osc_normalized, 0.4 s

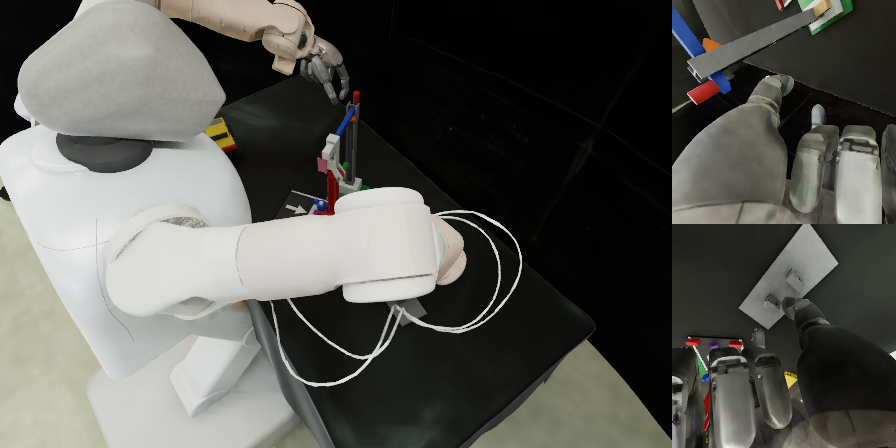R 412 -248 97, 30 -6 -95, -17 -99 1, 40, tips -48 -73 200, -45 -120 199, -22 -78 97, -3 -80 91, 16 -85 80. L 554 164 240, -9 -49 -87, 79 50 -36, 40, tips -46 73 197, -45 122 198, -25 78 97, -3 80 93, 15 86 83. Camera -18 -594 950, 36 49 -79, 80 -61 -1

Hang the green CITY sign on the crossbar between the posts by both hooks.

[-0.071, -0.046, -0.052, 0.014, 0.045, -0.008, 0.11, 0.000, 0.000, 0.000, 0.000, 0.000, 0.000, 0.000, 0.000, 0.000, 0.000, 0.000, 0.000, 0.000, 0.000, 0.000, 0.000, 0.000, 0.000, 0.000, 0.000, 0.000, 0.15, 0.000, 0.000, 0.000, 0.000, 0.000, 0.000, 0.000, 0.000, 0.000, 0.000, 0.000, 0.000, 0.000, 0.000, 0.000]
